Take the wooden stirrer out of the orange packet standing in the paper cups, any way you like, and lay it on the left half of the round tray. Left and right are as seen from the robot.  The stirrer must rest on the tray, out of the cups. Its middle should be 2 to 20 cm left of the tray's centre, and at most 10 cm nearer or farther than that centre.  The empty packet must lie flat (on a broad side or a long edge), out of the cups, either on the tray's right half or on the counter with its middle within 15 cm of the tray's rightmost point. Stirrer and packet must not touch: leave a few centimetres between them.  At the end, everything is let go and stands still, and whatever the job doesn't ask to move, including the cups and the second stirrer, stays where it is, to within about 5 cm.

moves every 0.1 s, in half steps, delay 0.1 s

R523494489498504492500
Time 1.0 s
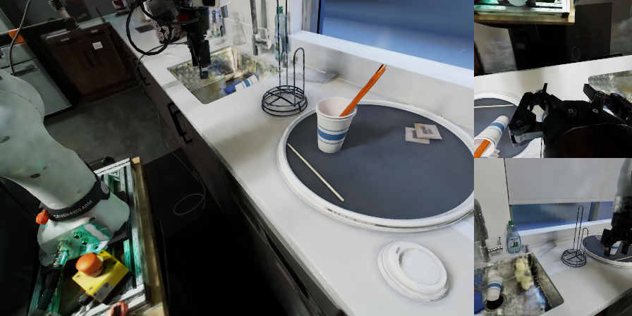C543 R463568416484599501464493593084e389460341

R547488477499508485500
R571480463498512477500
R584472453497516470500
R586466447495518467500
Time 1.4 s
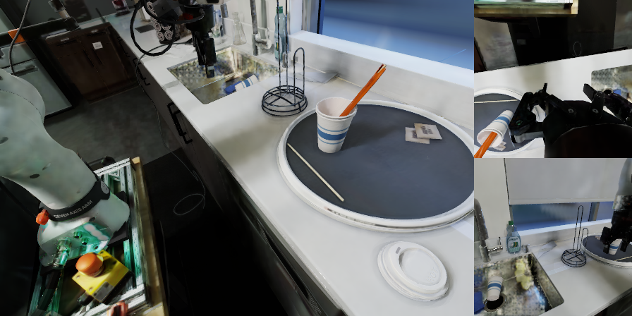C543 R470567415491600502467495594084e389460341

R560470458497514475500
R557470457497516475500
R562470454495516471500
R575468448495518467500
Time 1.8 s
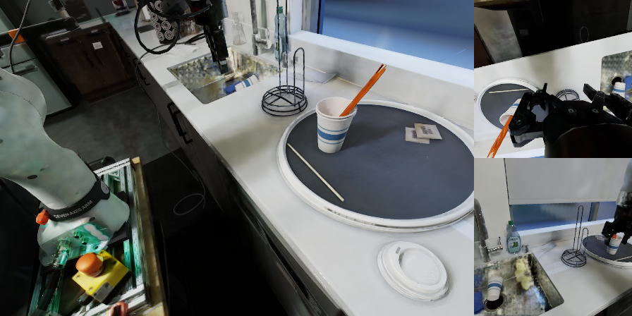C543 R481564410504600501473500596084e388460340

R553474459495514476500
R555474458497514475500
R561472457496516473500
R575470453496518469500
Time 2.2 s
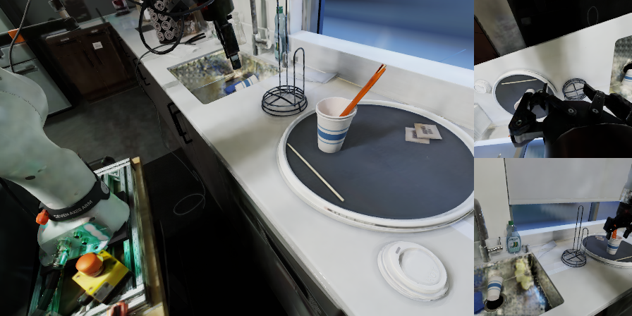C543 R491561405516599499480504598084e387460340

R556474460495514476500
R557476461495514476485
R563476461496514473485
R577474456496516469487
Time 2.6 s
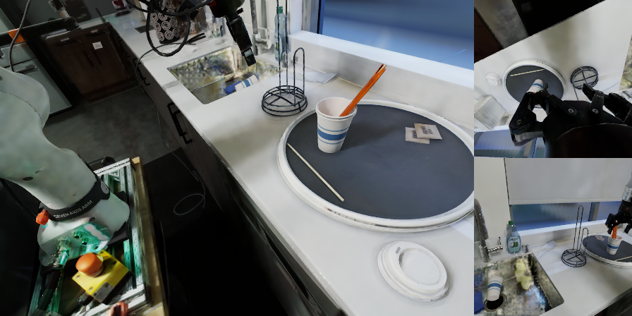C543 R502558399528596497487507599077e387460340

R560480464495514476500
R563484465496514478489
R570484466497514475489
R584484462498516472491
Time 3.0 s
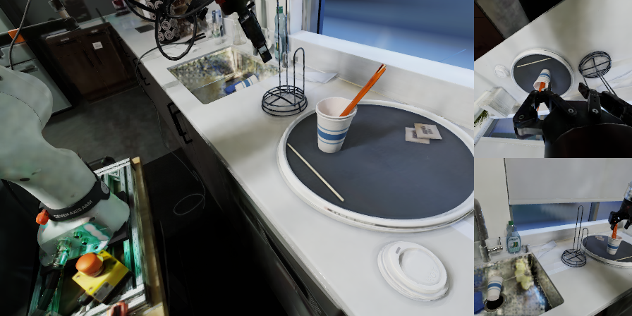C543 R512554393540591493495510599062e387460341

R568488471497514479500
R571490472496514478489
R580486472497514475489
R594482470497516470489
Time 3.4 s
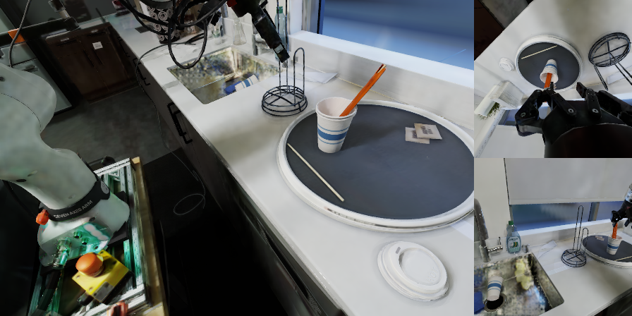C543 R522553388551586489503511599053e390460342

R577486476498514479500
R582488476498514477500
R588488475499514474500
R598488473499516470500
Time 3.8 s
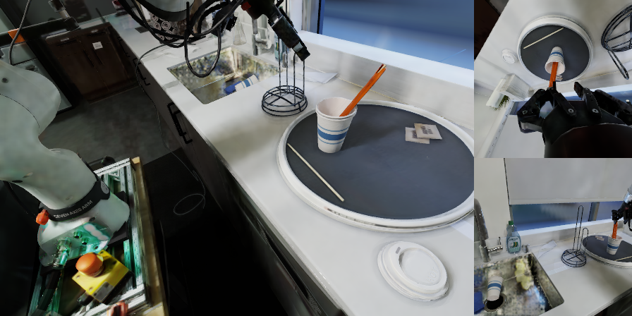C543 R532551383560578484511512599046e396461343

R601492471498518468500
R596494474499516470500
R586496481499514471500
R574496487501512475500
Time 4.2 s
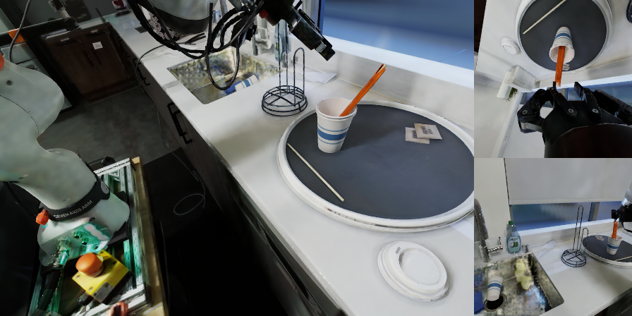C543 R544551377570568477521511597046e403462344

R562496490500512478500
R554494492499512480500
R546494493498510483500
R541492493499510485500
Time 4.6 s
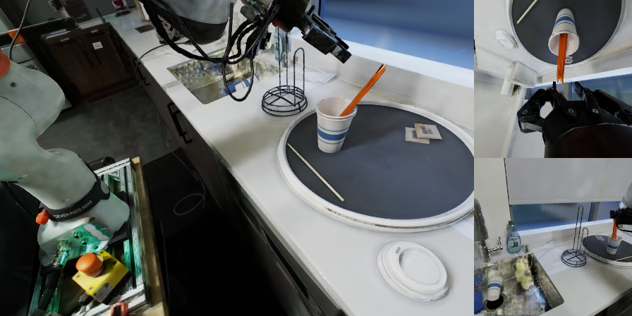C543 R551552375575561474526508596046e410463344

R537494493498508486500
R536494492498508486500
R534494492498508486500
R532494493498508487500
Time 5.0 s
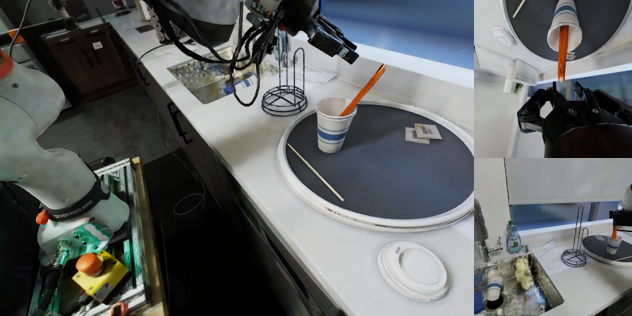C543 R554552374577557472530507595046e413464344

R528492498497506490500
R522492500497504493500
R519490502497502493500
R514490502497502495500
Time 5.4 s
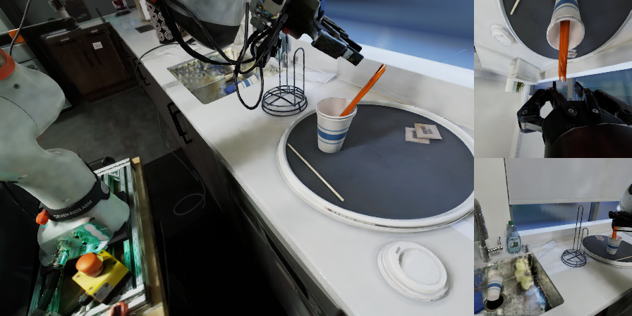C543 R556553373578555470532506595046e415464344

R513490500497502495500
R513490500
R512492501
R510496502
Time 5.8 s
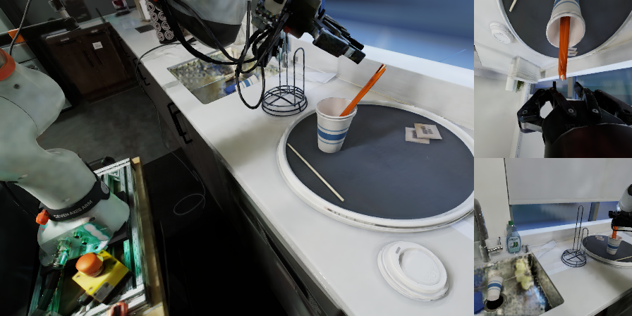C543 R557552373579553469532506594046e415464344

R504498500
hold
hold
hold
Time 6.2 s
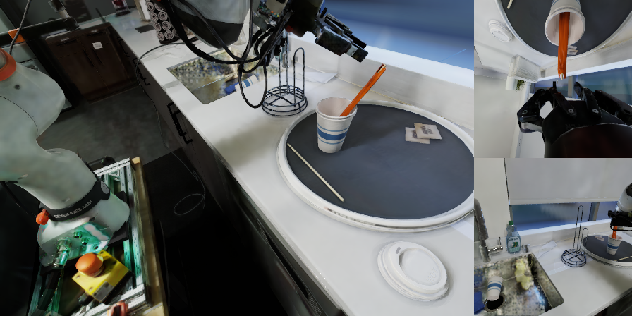C543 R558552373579553469533507594046e416465344

hold
R513510494
R528518489
R549532481
R564544476
R565544478
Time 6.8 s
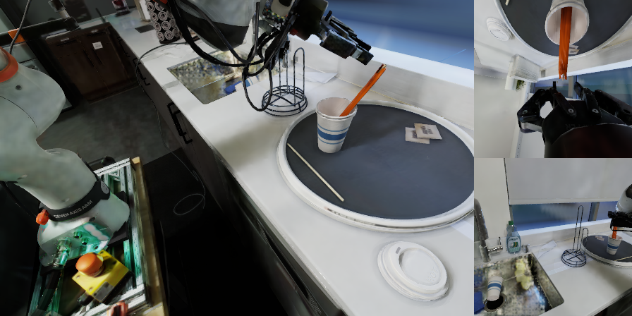C543 R561554372579552468533507594046e419466344

R562542481
R542528491
R526514499
R514504502
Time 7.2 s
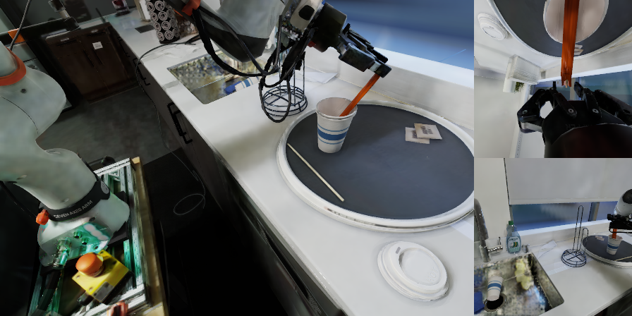C543 R569559368579552468534507594046e427469343

R506500504
hold
hold
hold
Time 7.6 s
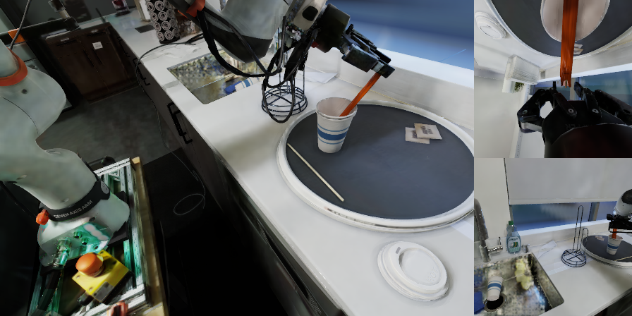C543 R570559368579552468534507594046e428470343

hold
R501500502501498502460
R501500502500498500460
R499500503500500500460
R499500503500500500466
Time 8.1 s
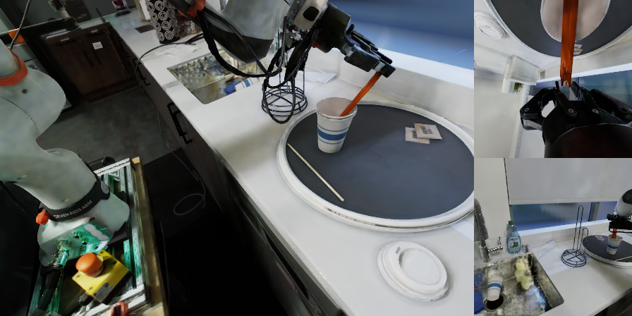C543 R570559368579553469533506594030e428470343

R498500501500500500475
R500500500500500500484
R499500498500500500493
hold
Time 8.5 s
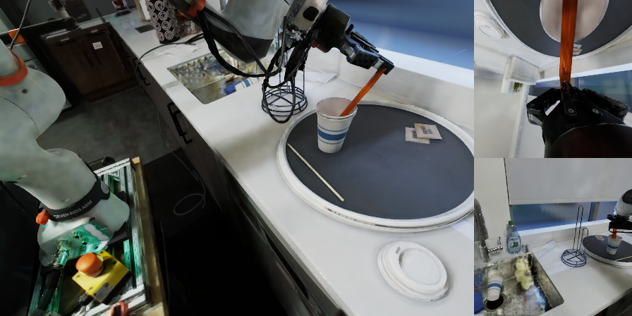C543 R570559369579553469533507594004e428470343

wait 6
R506486499
R514472498
R530442492
R541418489
R551396486
